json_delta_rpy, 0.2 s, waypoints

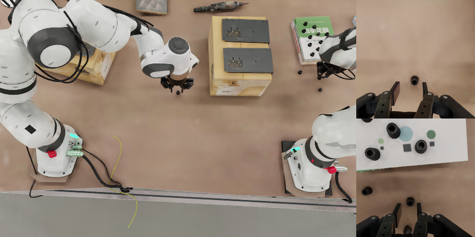R 377 -628 41, 0 0 -100, 2 -100 0, 32. L 263 43 41, 0 0 -100, 2 -100 0, 44. Camera -278 22 1205, 33 1 -94, 5 -100 1

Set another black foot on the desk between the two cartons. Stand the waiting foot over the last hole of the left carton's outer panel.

{"right": {"position": {"x": 1.8, "y": -0.5, "z": -15.8}, "rotation": {"roll": 0.0, "pitch": 0.1, "yaw": 0.0}, "grip": 0.37}, "left": {"position": {"x": 1.4, "y": -4.7, "z": -15.9}, "rotation": {"roll": -0.4, "pitch": 0.1, "yaw": 0.2}}}
